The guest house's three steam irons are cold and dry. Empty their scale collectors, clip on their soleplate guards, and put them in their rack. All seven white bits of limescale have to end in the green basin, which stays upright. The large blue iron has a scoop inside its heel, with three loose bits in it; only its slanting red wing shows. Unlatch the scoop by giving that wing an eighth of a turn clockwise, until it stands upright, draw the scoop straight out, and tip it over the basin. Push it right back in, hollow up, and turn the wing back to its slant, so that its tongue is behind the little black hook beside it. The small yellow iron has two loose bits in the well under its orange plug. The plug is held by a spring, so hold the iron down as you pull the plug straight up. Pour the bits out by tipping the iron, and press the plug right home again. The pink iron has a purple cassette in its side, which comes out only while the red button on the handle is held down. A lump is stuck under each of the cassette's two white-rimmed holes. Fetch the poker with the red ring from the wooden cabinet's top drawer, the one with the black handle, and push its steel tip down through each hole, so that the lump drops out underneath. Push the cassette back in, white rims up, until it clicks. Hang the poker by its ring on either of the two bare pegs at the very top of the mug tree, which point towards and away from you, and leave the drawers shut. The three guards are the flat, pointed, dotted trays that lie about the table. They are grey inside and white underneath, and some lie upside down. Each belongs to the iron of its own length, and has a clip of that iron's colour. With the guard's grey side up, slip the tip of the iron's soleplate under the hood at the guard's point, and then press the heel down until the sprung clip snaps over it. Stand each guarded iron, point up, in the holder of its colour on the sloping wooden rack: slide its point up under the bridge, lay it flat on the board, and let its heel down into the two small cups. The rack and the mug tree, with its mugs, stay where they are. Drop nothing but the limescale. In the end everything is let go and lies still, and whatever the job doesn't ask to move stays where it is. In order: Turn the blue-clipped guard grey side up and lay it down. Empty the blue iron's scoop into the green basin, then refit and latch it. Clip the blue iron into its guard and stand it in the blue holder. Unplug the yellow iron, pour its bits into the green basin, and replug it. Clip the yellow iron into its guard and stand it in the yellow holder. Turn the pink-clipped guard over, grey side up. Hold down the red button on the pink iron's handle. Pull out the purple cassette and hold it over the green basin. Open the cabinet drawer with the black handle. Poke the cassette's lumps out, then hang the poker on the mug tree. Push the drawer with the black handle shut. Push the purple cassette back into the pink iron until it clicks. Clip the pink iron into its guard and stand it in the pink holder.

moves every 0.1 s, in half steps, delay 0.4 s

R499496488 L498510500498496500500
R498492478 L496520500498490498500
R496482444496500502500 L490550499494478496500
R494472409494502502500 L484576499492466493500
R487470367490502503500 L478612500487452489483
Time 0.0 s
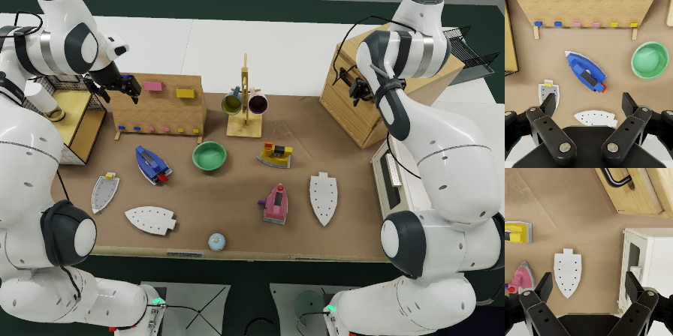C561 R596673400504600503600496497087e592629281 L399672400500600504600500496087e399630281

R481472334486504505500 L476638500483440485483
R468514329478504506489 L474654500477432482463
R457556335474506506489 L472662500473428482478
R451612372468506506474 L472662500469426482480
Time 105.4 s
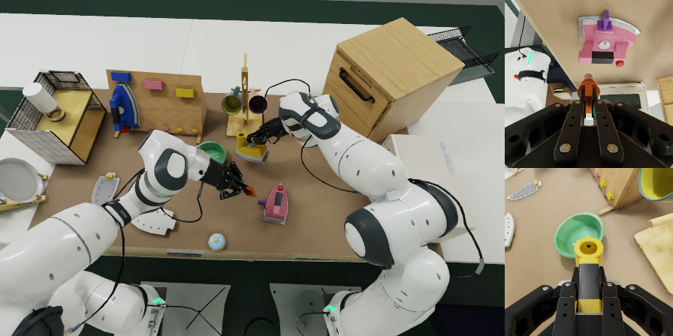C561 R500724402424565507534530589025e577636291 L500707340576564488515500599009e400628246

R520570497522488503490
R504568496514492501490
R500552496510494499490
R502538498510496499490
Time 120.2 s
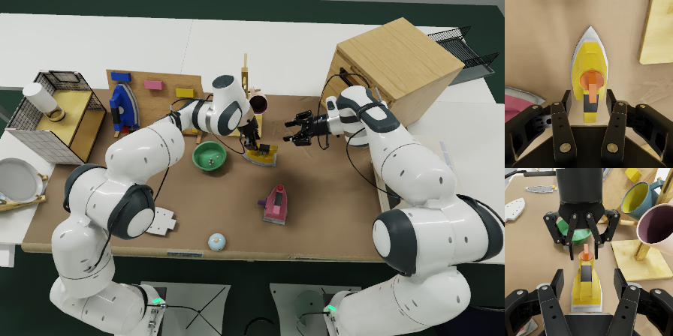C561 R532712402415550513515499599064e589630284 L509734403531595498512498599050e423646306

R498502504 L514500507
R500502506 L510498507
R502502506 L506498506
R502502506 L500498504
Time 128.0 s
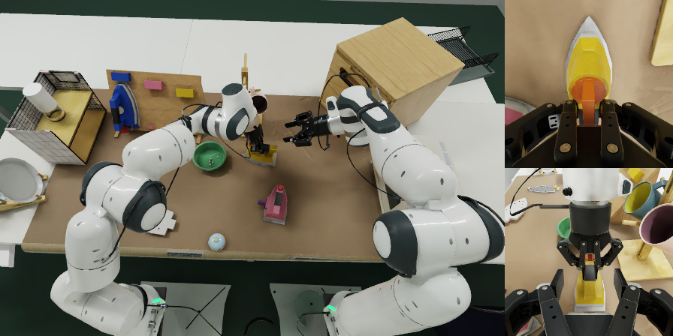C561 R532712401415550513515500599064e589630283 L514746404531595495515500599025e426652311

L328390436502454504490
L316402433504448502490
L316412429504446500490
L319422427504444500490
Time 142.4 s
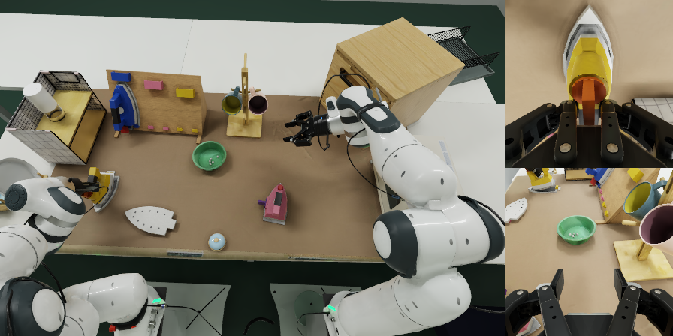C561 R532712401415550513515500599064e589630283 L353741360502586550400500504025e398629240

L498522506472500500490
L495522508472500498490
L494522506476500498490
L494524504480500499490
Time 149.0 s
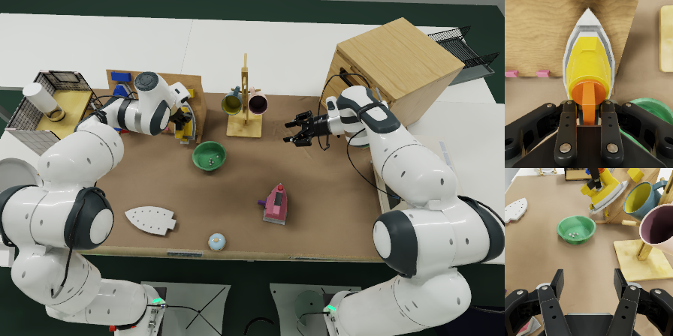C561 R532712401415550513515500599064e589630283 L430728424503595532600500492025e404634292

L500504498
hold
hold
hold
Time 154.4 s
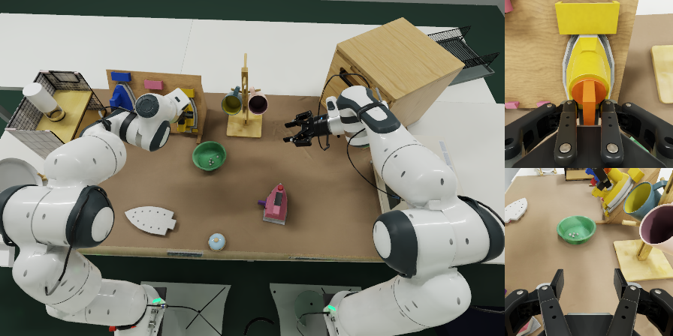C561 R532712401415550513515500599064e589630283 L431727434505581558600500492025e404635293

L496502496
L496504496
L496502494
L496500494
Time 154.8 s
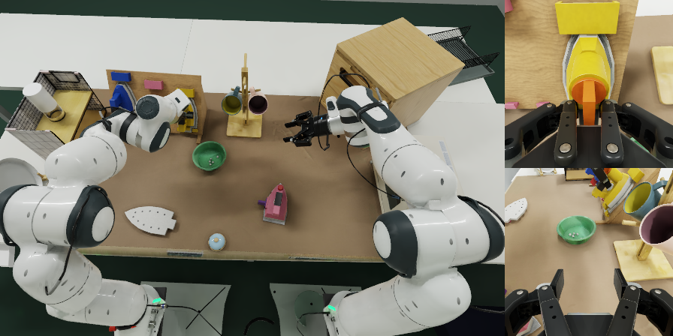C561 R532712401415550513515500599064e589630283 L431728434505581559600500492025e404635293

L498500496
L498498496
L500498496
L500500496
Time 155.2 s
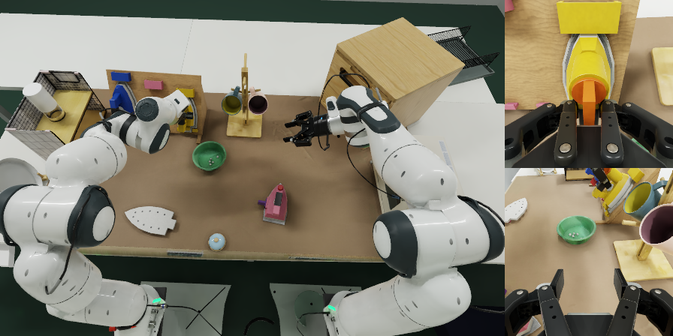C561 R532712401415550513515500599064e589630283 L431728434505580560600500492025e404635293

L500502496502500500490
L500504496504500500490
L500506496
L500508494504500500490
L501510492
L501514490
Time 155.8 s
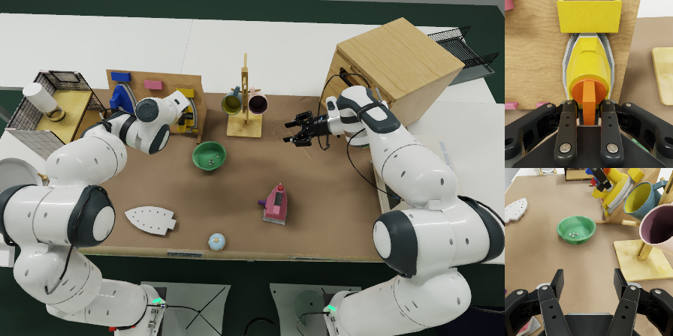C561 R532712401415550513515500599064e589630283 L430729434505580560600500492025e404635293

L499518490
L499516492
L500512494
L500508496
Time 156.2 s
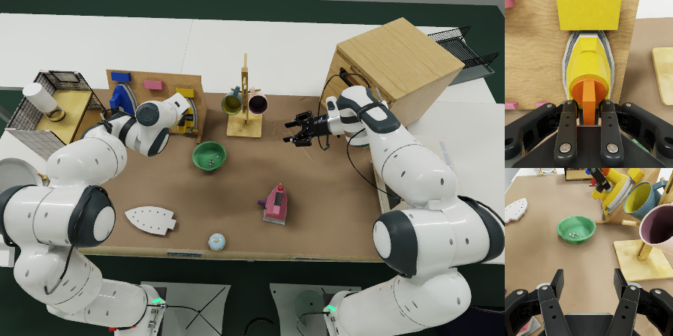C561 R532712401415550513515500599064e589630283 L431729433505579562600500492025e404635293

L500508496
L500508496
L500508496
L500508496
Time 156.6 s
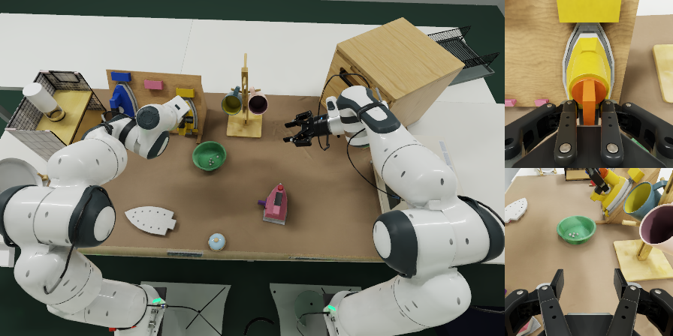C561 R532712401415550513515500599064e589630283 L430731432505578562600500492025e404635293

L500508496
L500508496
L500508496
L500508496
L500508496
L500508496
L500508496
L500508496
L500508496
L500508496
L500506498500500500514
L500502498500500500510
L500502500500500500533
L500498502500500500528
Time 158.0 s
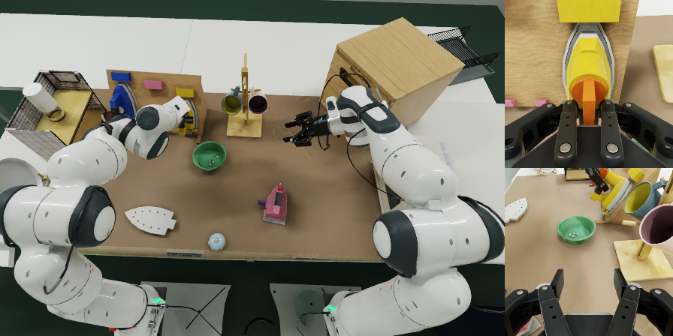C561 R532712401415550513515500599064e589630283 L430731432505578562600500492025e404635293

L499490508502498500521
L497486512502498498509
L497484512
L497484512
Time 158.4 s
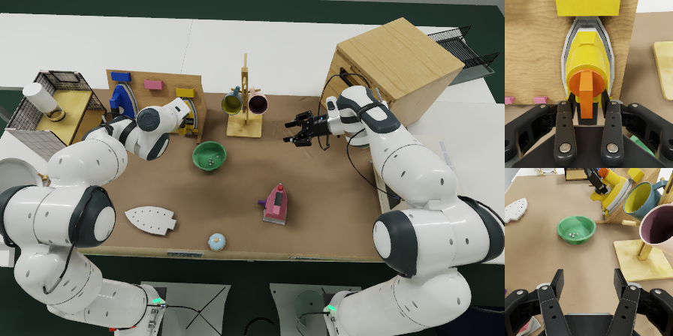C561 R532712401415550513515500599064e589630283 L431732431505579562600500492042e405635293

L496476506
L496468498
L495450480
L495436462
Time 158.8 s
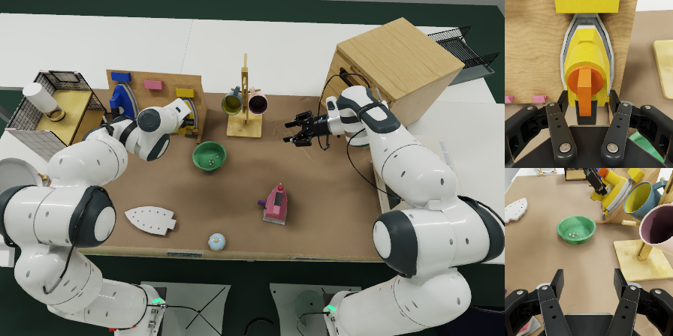C561 R532712401415550513515500599064e589630283 L431733431505579562600500492058e405635293

L494412445
L490392435
L491390419492498501500
L494398407486492499500
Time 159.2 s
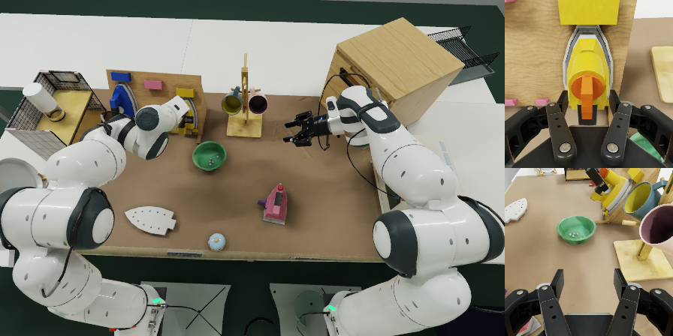C561 R532712401415550513515500599064e589630283 L431728431505577563600500493058e404633290

L501454374472476492500
L508506348461462485500
L514548331457448485500
L518566323457440487500
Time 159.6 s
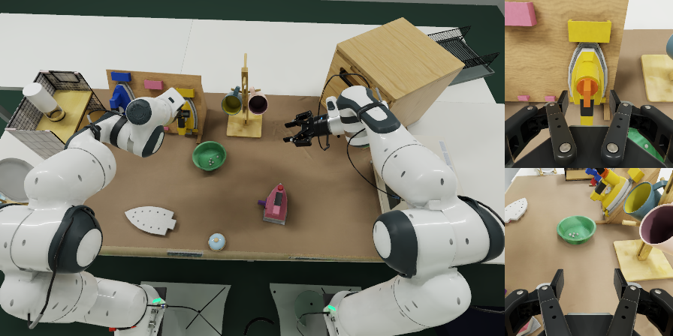C561 R532712401415550513515500599064e589630283 L430715427505577564600499494058e403630281

L516570321462436493500
L512566322468432498500
L508564326476430506500
L502560328481428515500
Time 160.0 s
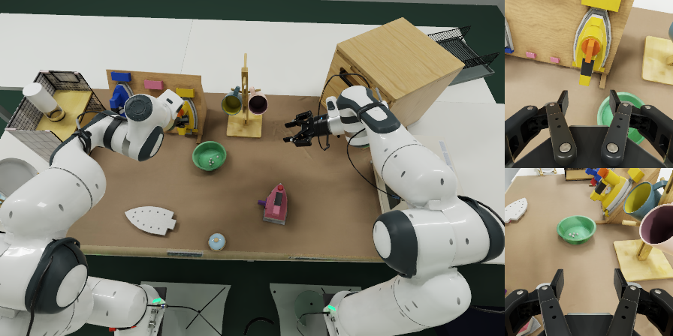C561 R532712401415550513515500599064e589630283 L431710409499586551599494511058e402627266

L499560332491428521500
L499558334498428528500
L497556337510430533500
L497554339515432537500
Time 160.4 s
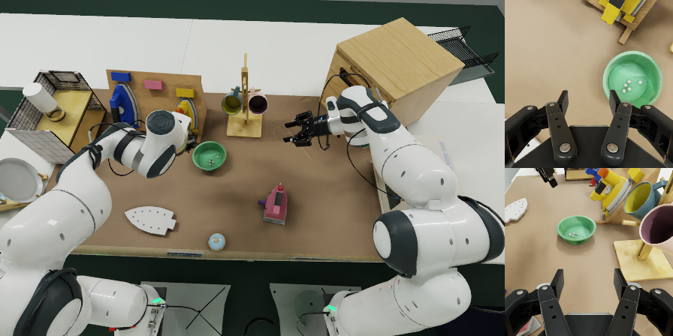C561 R532712401415550513515500599064e589630283 L436723380487595529587497549058e404627254

L495554341527434542500
L495552345535436544500
L489552367537446543500
L484550389535456539500
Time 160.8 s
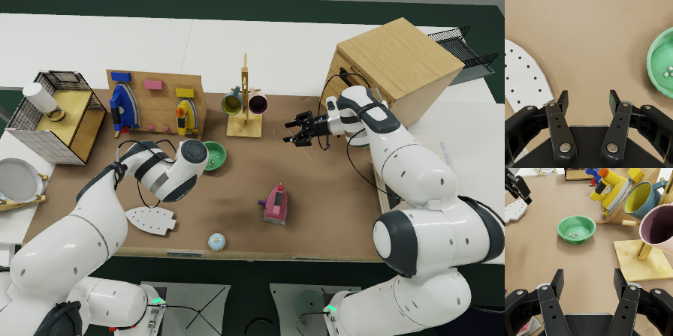C561 R532712401415550513515500599064e589630283 L439734354466593517563509577058e407628246

L472544438524472526500
L466540476513484515500
L468532502504490506500
L475526510500494504500e504494532
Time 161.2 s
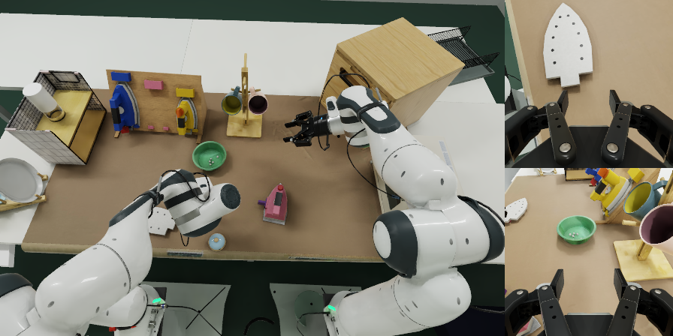C561 R532712401415550513515500599064e589630283 L440743330443581516534506594058e411630240

L489518509
L500514506
L504510506
L506506506
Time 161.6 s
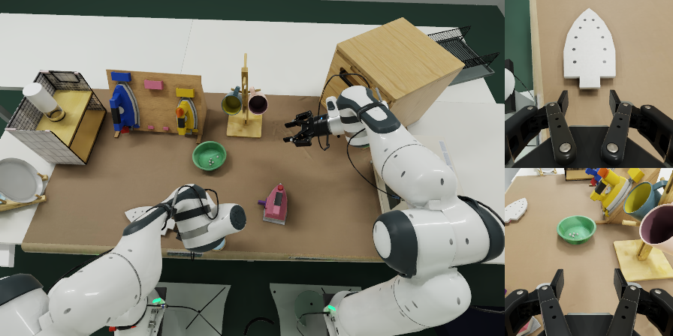C561 R532712401415550513515500599064e589630283 L436748324435574516524500597058e413630239

L506506506
L506506506
L506506504
L504504504
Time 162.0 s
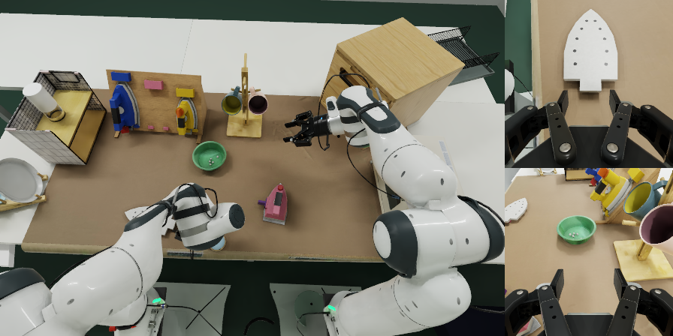C561 R532712401415550513515500599064e589630283 L434749324434573515523500597058e413630241

L502502502
hold
hold
L504496502
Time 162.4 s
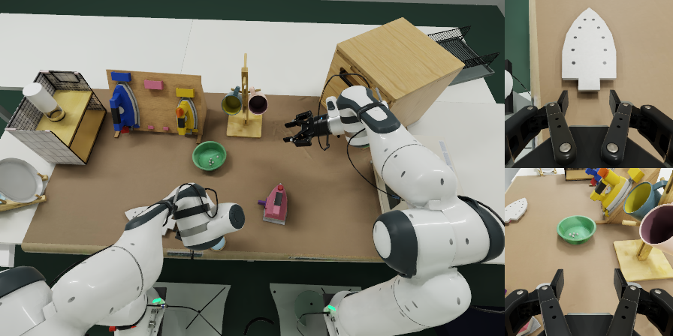C561 R532712401415550513515500599064e589630283 L435750325434573516524500597058e413630242

L504496502
L502498500
L502498500
hold
hold
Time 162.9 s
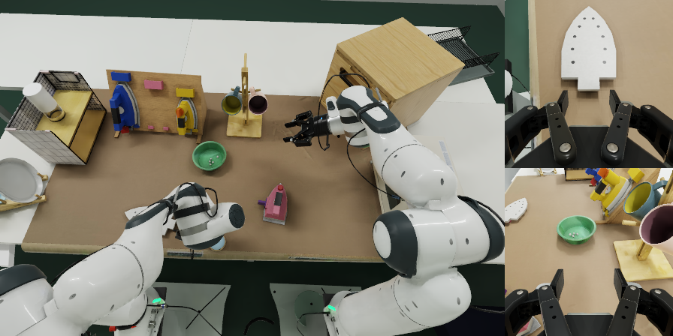C561 R532712401415550513515500599064e589630283 L435750325434574516523500597058e413629243

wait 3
L492506499
L486512501
L478522504
L472530504
L472536504
L476530500
L480526499
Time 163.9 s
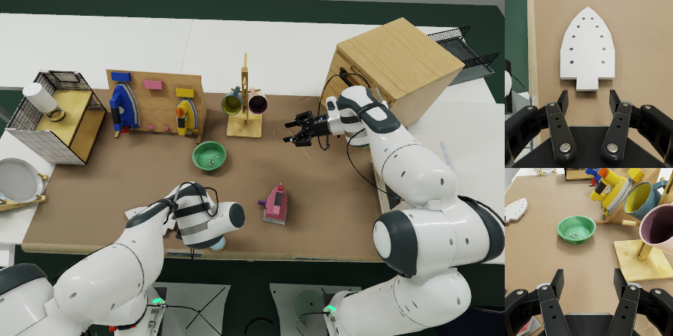C561 R532712401415550513515500599064e589630283 L435750326434573516524500597058e414629243

L482522499
L482522501
L480522501
L482520501
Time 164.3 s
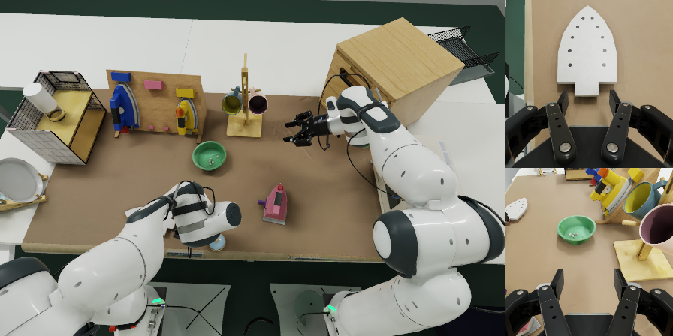C561 R532712401415550513515500599064e589630283 L431754326434573515523501597058e414629246

L484520499
L484518499
L488516499
L490512499
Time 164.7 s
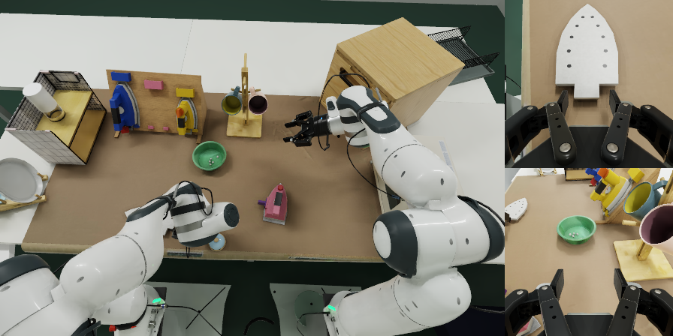C561 R532712401415550513515500599064e589630283 L430756327434573515523501597058e414629247

L492510497
L492508497
L492508497
L492508497
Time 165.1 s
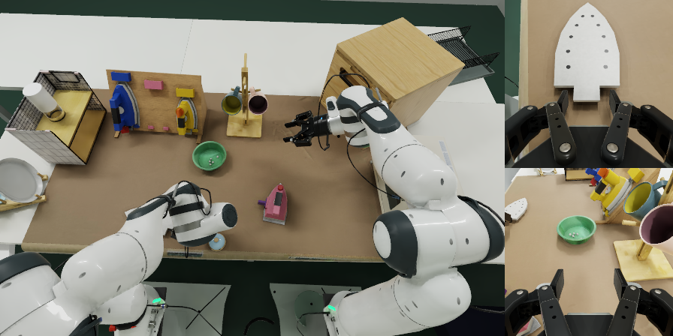C561 R532712401415550513515500599064e589630283 L429757327433573515523501597058e415629248

L492506497
L494502500
L496500502
L498496502
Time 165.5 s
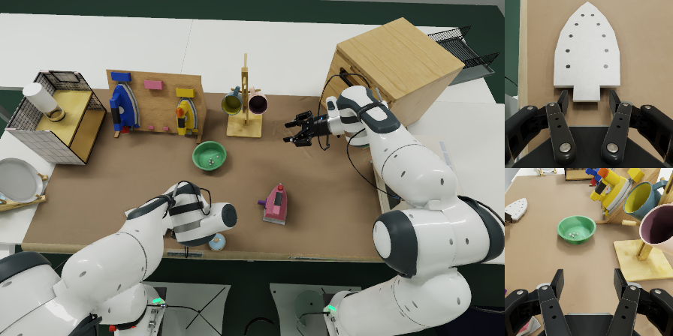C561 R532712401415550513515500599064e589630283 L428758327434573515523501597058e415629248

L498496502
L498496502
L498496502
hold
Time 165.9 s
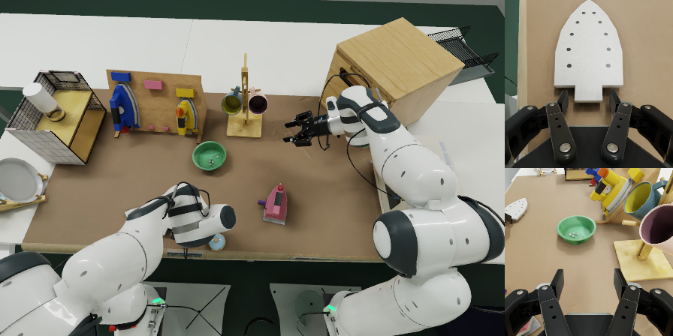C561 R532712401415550513515500599064e589630283 L428759327434574515523501597058e415629248

hold
hold
hold
hold
hold
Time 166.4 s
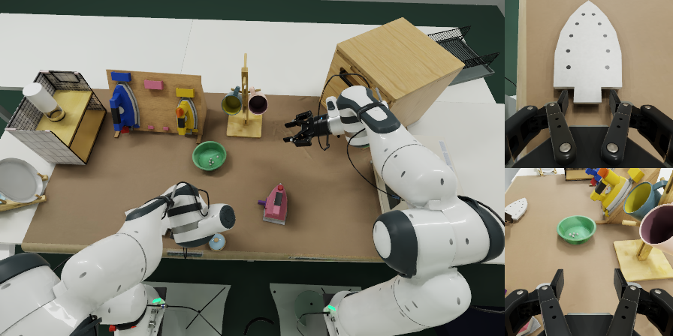C561 R532712401415550513515500599064e589630283 L427758327434574516523500597058e414629248

L502500498498502500460
L502500498498502500460
L502500498498502500460
L502500498500502500460
L500500498500500500463
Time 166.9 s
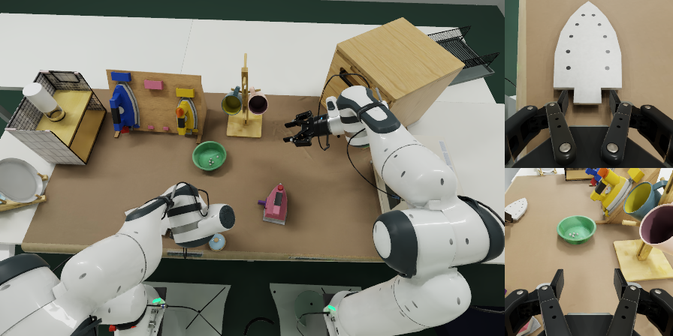C561 R532712401415550513515500599064e589630283 L427758327434573516523500597058e414629247

L500500498500500500463
L500500500500500500463
hold
hold
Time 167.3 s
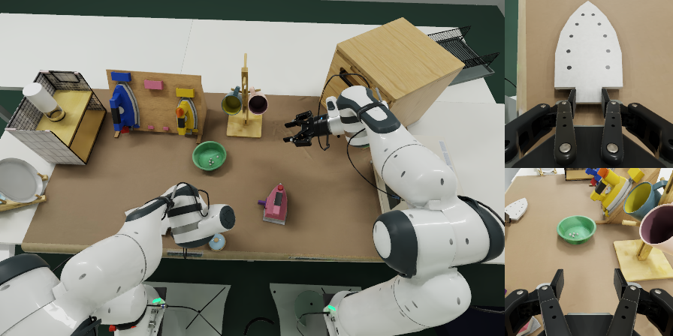C561 R532712401415550513515500599064e589630283 L428758327434573516524500597036e414629247

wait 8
L500488500
L500476500
L500444502498502500490
L498416502494502500490
L491390511476524502490
L486374523458544503490
L480372533439564506490
L476376534427574507490
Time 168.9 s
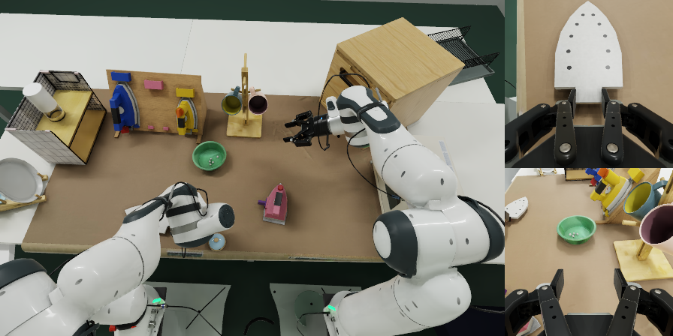C561 R532712401415550513515500599064e589630283 L428757328435574517525500597036e414629245

L475390536419580512490
L475398540417584516490
L475410544418586522490
L475416548418586526490
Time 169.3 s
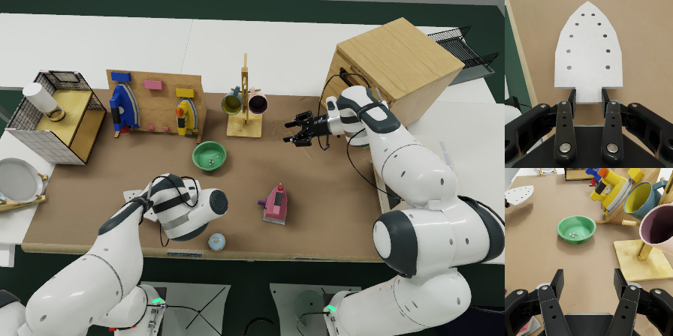C561 R532712401415550513515500599064e589630283 L425739333437576517548520585036e408631234

L475426550418586530490
L476434555416584532490
L476446558413580536490
L476452560413578538490
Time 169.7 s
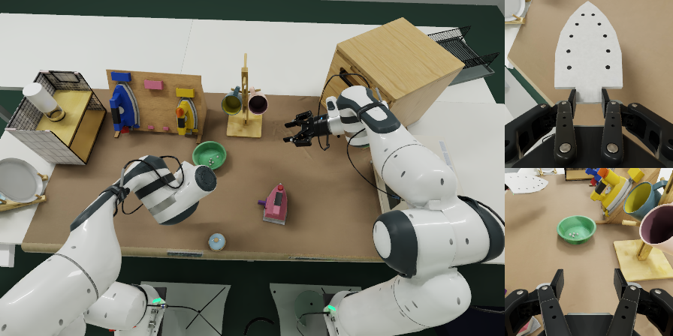C561 R532712401415550513515500599064e589630283 L420724339439578515575551542036e402631233

L478462561411574540490
L478468561409572542490
L478474561411566546490
L478478559411562546490
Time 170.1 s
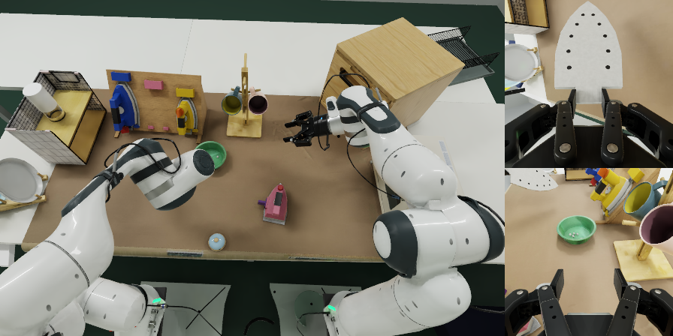C561 R532712401415550513515500599064e589630283 L415713346434573514571568482036e401629238

L480486555415554546490
L482492553419548545490
L485496547427538541490
L487500543433532540490
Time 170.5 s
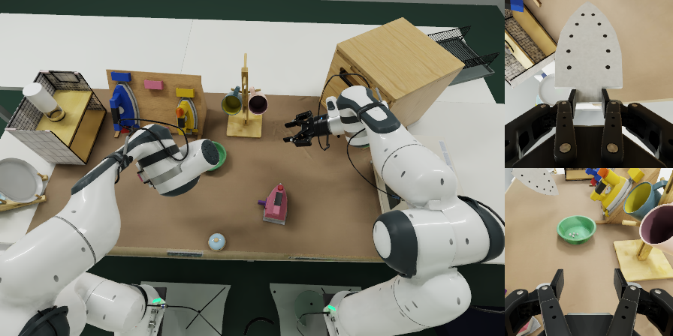C561 R532712401415550513515500599064e589630283 L410709353425564513540561431036e402628247

L489500539441524536490
L492500536450520535490
L496500532458516529490
L498498526464512526490
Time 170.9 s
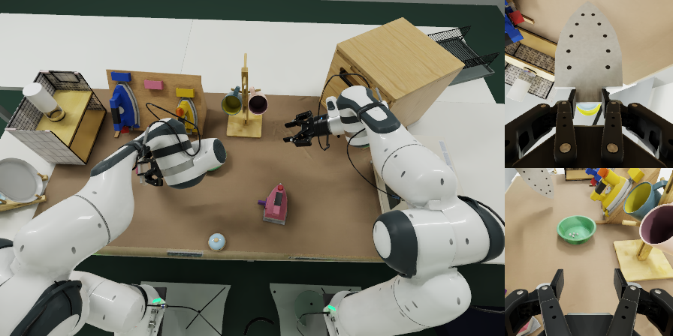C561 R532712401415550513515500599064e589630283 L407708360416553513507534406036e405627257

L501496520473508518490
L501494516481504515490
L501492514487502511490
L501492510491500509490
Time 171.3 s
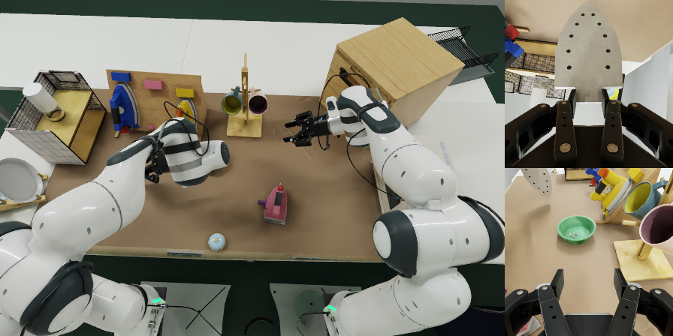C561 R532712401415550513515500599064e589630283 L405708363411544513493514401036e408627264

L503492508493498510490
L503492508495498508490
L503492508495496508490
L503496508496498506490
